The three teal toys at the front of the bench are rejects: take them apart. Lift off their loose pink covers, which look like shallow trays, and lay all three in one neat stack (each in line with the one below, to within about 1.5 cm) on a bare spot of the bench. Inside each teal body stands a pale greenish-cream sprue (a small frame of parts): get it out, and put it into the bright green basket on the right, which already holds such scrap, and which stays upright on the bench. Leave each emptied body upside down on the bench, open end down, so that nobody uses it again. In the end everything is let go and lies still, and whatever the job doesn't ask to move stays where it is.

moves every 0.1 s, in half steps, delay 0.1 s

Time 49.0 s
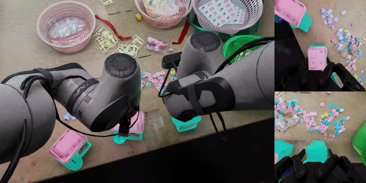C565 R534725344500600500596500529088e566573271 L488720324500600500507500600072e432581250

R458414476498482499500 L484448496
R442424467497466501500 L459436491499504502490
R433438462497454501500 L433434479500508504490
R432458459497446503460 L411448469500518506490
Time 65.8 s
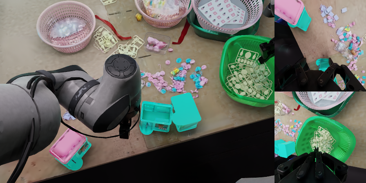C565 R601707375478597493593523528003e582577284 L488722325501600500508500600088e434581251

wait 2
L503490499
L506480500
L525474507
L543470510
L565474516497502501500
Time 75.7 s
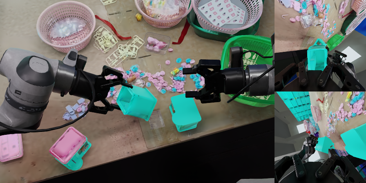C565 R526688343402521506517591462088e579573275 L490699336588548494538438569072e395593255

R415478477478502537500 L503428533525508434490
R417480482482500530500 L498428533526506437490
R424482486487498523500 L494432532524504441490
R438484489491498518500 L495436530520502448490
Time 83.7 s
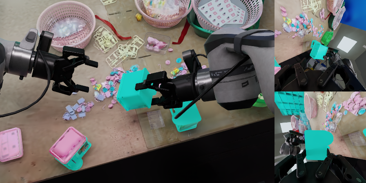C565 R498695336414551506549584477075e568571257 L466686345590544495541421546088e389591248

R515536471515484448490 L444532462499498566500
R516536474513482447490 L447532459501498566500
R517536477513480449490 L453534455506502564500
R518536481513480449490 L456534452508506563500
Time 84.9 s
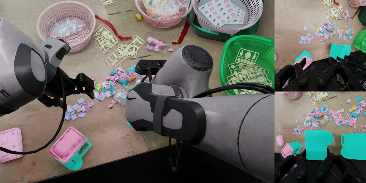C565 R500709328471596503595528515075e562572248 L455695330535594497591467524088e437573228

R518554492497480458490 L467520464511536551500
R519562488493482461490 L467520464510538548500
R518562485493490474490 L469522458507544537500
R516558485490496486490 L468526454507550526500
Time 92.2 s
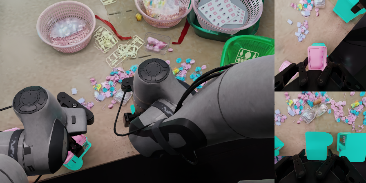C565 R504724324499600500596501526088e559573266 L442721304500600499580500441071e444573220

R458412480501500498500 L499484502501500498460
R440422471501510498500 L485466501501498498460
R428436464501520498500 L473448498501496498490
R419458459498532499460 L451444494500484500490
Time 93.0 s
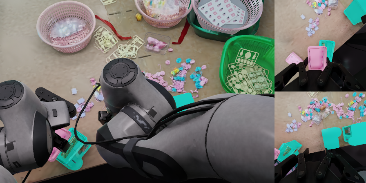C565 R485710318500600504600500504062e556572253 L431714305499600500589501454071e448573215

R406498460491544501472 L415498483499444497490
R401498461489546502482 L416508485499444497490
R400498458489546502491 L417516488500444496490
R398498458487546501500 L417526492501444496490
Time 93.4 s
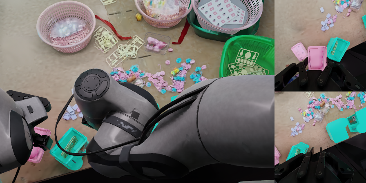C565 R473710313500600506598501481028e556573264 L417714302499600500598501481071e448573216

R398500453487546501500 L419536495501444498490e445496554
R400500454487546500500 L423546499501446498490
R404502455490546498500 L427550500501446496490
R407504457491540496500 L437550504501456496490
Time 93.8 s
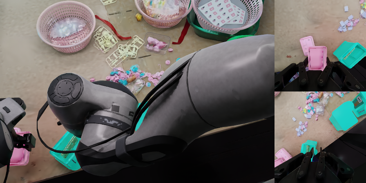C565 R459710308498600503591503459028e555577278 L403719300498600499600502510071e441573223

R416506462493534495500 L446546507502466494490
R432506470493526495500 L463536514505476493490
R445512477493516495500 L478526519505484493490
R456514481496510494500 L486516520505492493490
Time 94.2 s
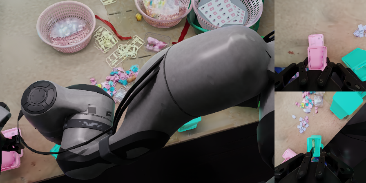C565 R447711303498600502583503444028e549581285 L394725298498600498596503526071e428573229

R461516483496506494500 L489510519504496495490
R468516484496502494500 L489506517
R471512485498500495500 L489504513
R479514488 L491502512
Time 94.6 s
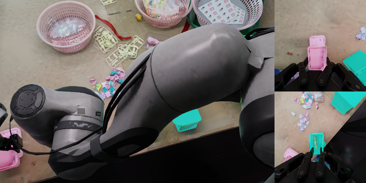C565 R442713302498600501581502441028e545584289 L392728299499600499596501529071e420573230

R485514490 L492500510
R488516491498500495500 L492498510
R490518492 L493498508
R490514492 L491498507
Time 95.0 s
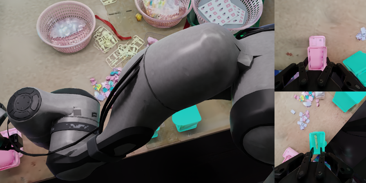C565 R440715301498600501581502441028e543586290 L392728300500600499596500529071e418573230

R492508493 L493498506
R492504493 L496500505
R494500493
R494500493
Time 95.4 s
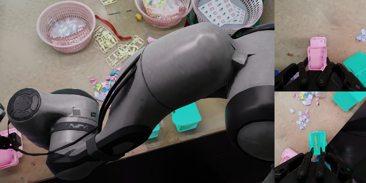C565 R440716301498600500581501441028e542587292 L391728300500600500596500529071e417573230

R495500492
R496500492
R498500495
hold
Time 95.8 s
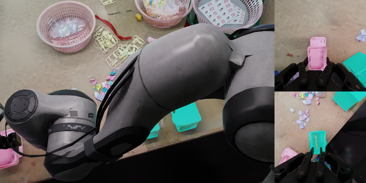C565 R439717300499600501581501441028e541587291 L391728301500600500596499529071e416574230

hold
hold
hold
hold
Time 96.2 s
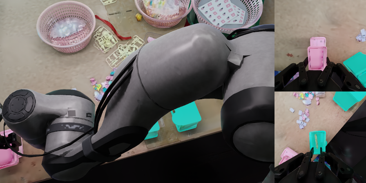C565 R439717300500600500581500441028e541588292 L391728301500600500596500529071e416574230

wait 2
R503506499501498503484 L498506512
R502512501503494503484 L493512523
R503520503504490506486 L489522541
R502526505505486508500 L491532552
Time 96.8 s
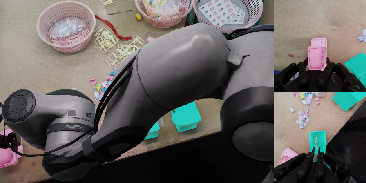C565 R439717300500600500581500441014e541588292 L390728302497600500596503528071e414574230

R500532506507486511500 L494534549500496494490
R500534506505488508500 L499532542499496491490
R499532504504490508500 L500524528496498492490
R497530503504492506500 L501514515
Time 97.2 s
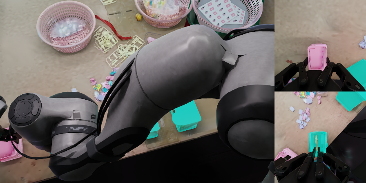C565 R439721301498600502583503444012e540589292 L389732308499600502596501529071e403578233

R496522500504492506500 L498508506
R496514499504494506500 L496504499
R496508499502496505500 L495502496
R496504500502496505500 L495502496
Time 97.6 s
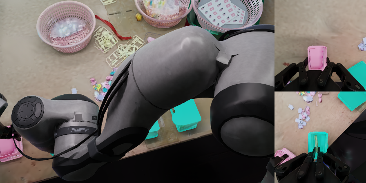C565 R439723301498600502584503445012e539590293 L389733310501600502596499530071e400579235

R497504501502496505509 L497502497496500500517
R497506501502496505509 L498502499497500501517
R499506502502496505507 L500502500500500500517
R500506500 L500502500500500500511
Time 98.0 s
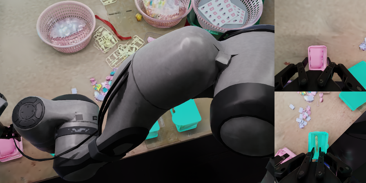C565 R439724302497600503584504446021e539590293 L388733310500600500596500529082e399580235

R503506499
R503506499
R500510500
R500514500
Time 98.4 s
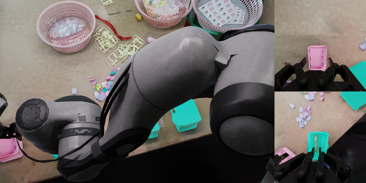C565 R439725301495600503585505448021e539590294 L388734310500600500596500530088e399580235

R497516501
R498518499
R498514499
R496510500
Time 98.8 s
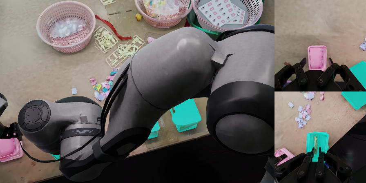C565 R439727302495600503585506448021e538591294 L388734310500600500596500529088e399580235

R496506500500502500479
R496502500500502500479
R496500500500502500481
R496500500500502500491
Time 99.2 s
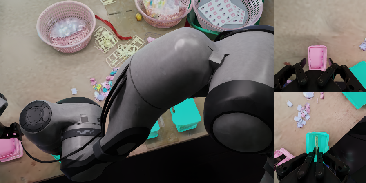C565 R439728302495600503585506448009e537592295 L388734310500600500596500529088e399580235

R504500501500502500491
R510498502500502500491
R515496501
R519492501
R521480501499502497491 L500494500
R522470500498502495491 L500488500
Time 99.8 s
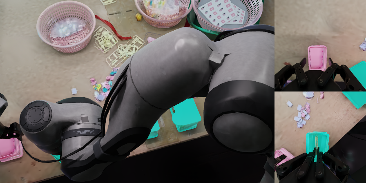C565 R439728302495600503585506447009e538592295 L388734310500600500596500529088e399580235

R522448500495502492491 L503476499
R523430496494500487491 L505466498
R522414498495498490491 L511452493
R517406500496496492491 L511442487497504501500
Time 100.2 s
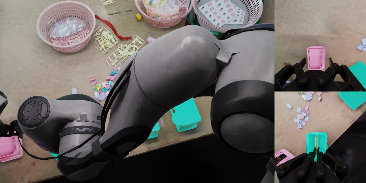C565 R440724301497600501584503445009e540590294 L390732311501600501595499530088e401579234

R517404500498496493491 L519440477497514503500
R517406500498496493491 L526442469496522505500
R530404505498496495491 L537448463495530507500
R543402510498496495491 L543454459495536509500
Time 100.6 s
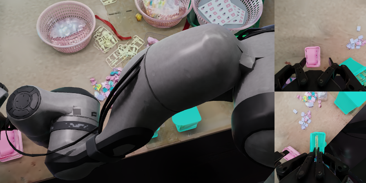C565 R440712302498600501583502445009e544585288 L395723314504600502597496525088e412575232

R553404513498494495491 L541460458496536509500
R578424521500494496491 L543468459496538509500
R598446524500492494491 L546472462496538509500
R616464527500492494491 L549474465497538507500
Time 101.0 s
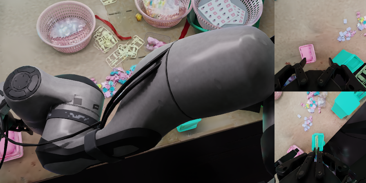C565 R444700305497600499584502445009e550579280 L404717312503600501600497507088e430573229

R595478519502492494491 L531482469498528506500
R595486521504490495491 L531484469499526504500
R595490521503486497491 L535488468499528502500
R602494525503484499491 L546488468499532502500
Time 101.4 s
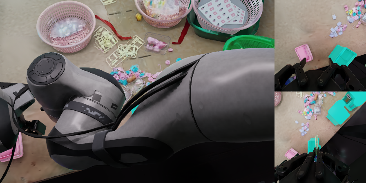C565 R456697309499600498585500447009e555574268 L412714311501600500600499492088e441573224

R585494523504486500491 L537492471499526502500
R588492529504486501491 L538494472499526502500
R589492529503482503491 L541494471499530502500
R597494532502480505491 L550496470498532499500
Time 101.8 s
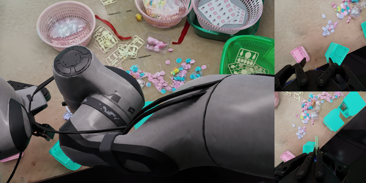C565 R468697313499600498588500452009e557572257 L419713310500600501597500478088e446573220

R579494523503484503491 L538498472498526499500
R578494519503482503491 L538500472500526500500
R579494517502480505491 L540504472500528500500
R588496520502478507491 L549506471498532499500
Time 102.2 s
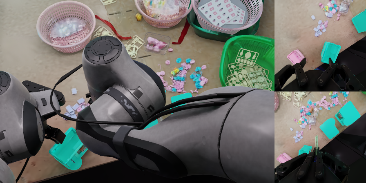C565 R480697318498600498591501458009e559572249 L428712309500600500593500464088e449573217

R573496515500482504491 L536506473498526499500
R575496515500482504491 L535514475498524499500
R578496514500480506491 L535524475500524500500
R585498517500478506491 L544532474500526500500
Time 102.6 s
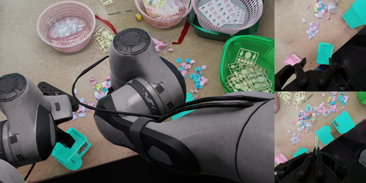C565 R491697323496600499593503465009e562572244 L435712307500600500587500452088e450574215

R570498512500482506491 L534530477500522500500
R570498512500482506491 L523536483501514498500
R573498510500480506491 L511542489503508499500
R584498516500478506491 L505550491503506497500
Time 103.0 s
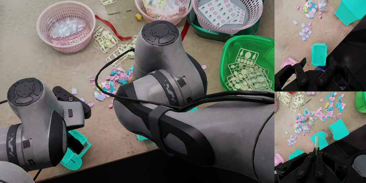C565 R503697328495600498596505471009e564572242 L442715305499600499583500443088e451574215

R567498510500482506491 L499544491
R569498511500482506491 L495536492
R572496512500480506491 L489528494
R583496518499478508491 L487524495
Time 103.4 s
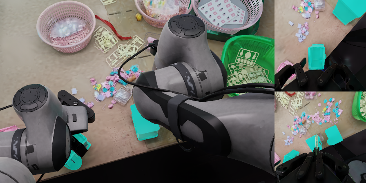C565 R512697331493600498597506478009e566572240 L444719305500600500581500441088e448573218

R570496513500482506491 L487520495
R573498515498482506491 L487518495
R577498516499480504491 L487514495
R588498520499478504491 L485514494
